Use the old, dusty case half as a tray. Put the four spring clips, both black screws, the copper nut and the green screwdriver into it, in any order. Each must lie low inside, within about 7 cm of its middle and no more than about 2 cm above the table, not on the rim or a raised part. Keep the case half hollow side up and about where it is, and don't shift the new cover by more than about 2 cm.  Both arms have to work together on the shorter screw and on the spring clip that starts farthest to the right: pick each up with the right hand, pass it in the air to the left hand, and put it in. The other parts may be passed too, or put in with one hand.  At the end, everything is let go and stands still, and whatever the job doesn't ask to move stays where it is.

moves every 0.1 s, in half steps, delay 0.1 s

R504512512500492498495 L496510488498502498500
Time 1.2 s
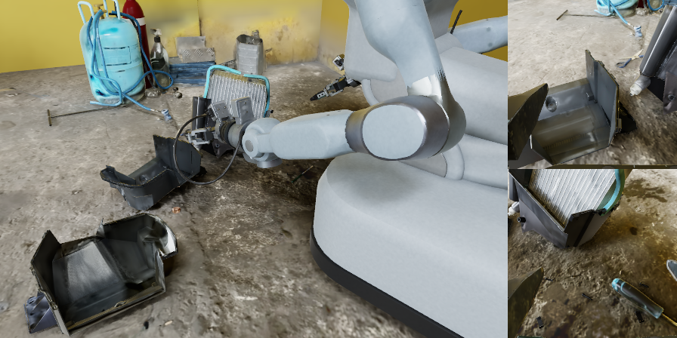C531 R551610557430557544554502584102e678535483 L462613500439528574578502563102e564556382

R508524525499486494495 L494522477495502497500
R520552562502472488481 L483550444487504492486
R525572583501458484484 L481572422482508487486e449474447
R538588611505450479471 L470584401478508487478e439470445
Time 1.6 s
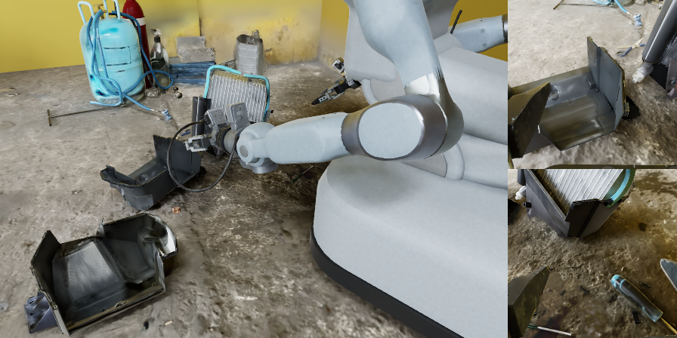C531 R552617562426560531539502592089e680537497 L461619494443534575580501560094e560554378

R537592618504448477479 L473592397475510486485
R535598616504448477469 L471598397475510484478
R527602607502446477479 L466600400475508484484
R512610577500448478470 L461606435475508484476
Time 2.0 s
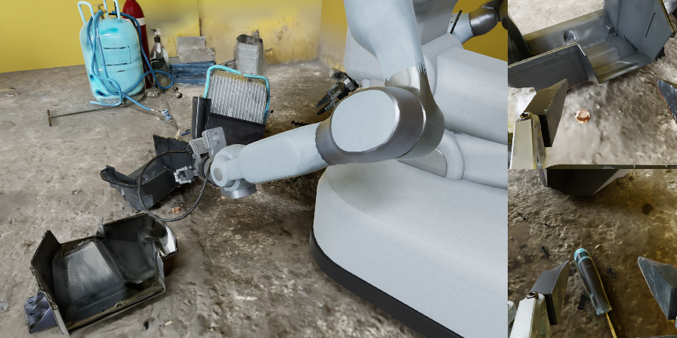C531 R558635581429570503500497600056e675539531 L456636475453551572584501554069e548550371

R495610559502450477480 L458612468475510484484
R479596524501458482474 L464592506480510487481
R471578511500468486483 L471574523484506490488
R477554498498478490489 L484546527491504493492
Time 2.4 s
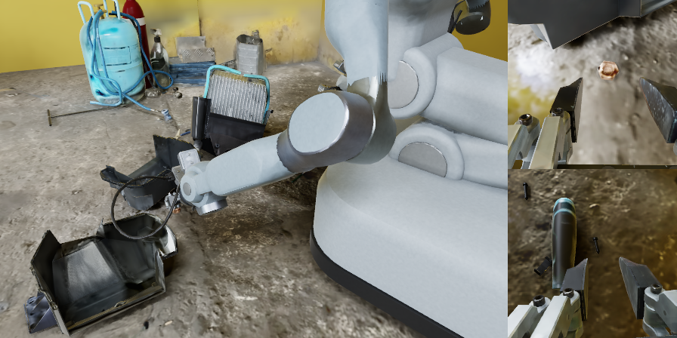C531 R557655589443580481466498594025e657546551 L449656470463566565587501548045e535553375

R484534501499486494500 L491530518495502495500
R494516503500494498500 L497516507
R498506500 L500508502
L504504499
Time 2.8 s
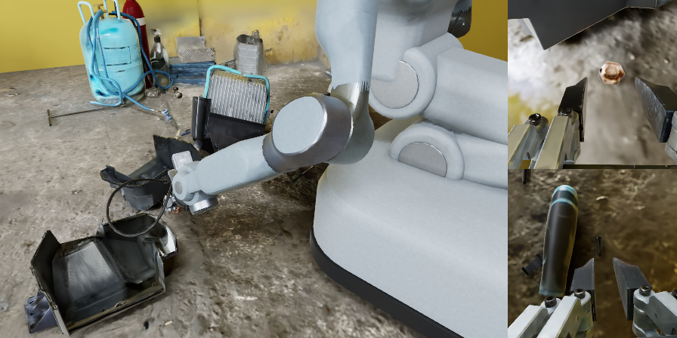C531 R554661589447581476458499591018e648549554 L447661473466569564588500547040e530556379

L504504499
hold
hold
hold
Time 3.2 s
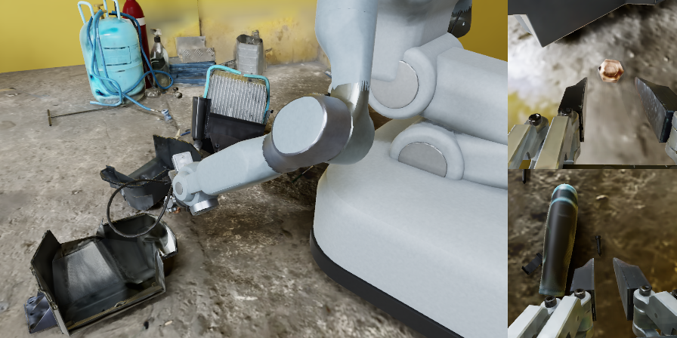C531 R554661589447581476458500591018e648550554 L447661473466569564588500547040e531557380

hold
R491514493 L501504508500486500500
R482526489 L500510514500472500500
R480530487 L503510522502468500500
R485526494 L497510517500472500500
R488520498 L496508513500478500500
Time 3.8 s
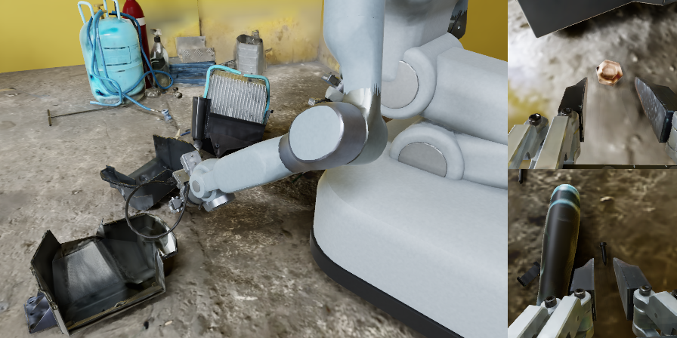C531 R551666586447581476458500591018e644552553 L447664475456570556578500562040e538560385

R492512499 L490504512502480502500
R496506501 L487504510502482502500
R498506502 L487508508500482500500
R496506501 L486508504500482500500
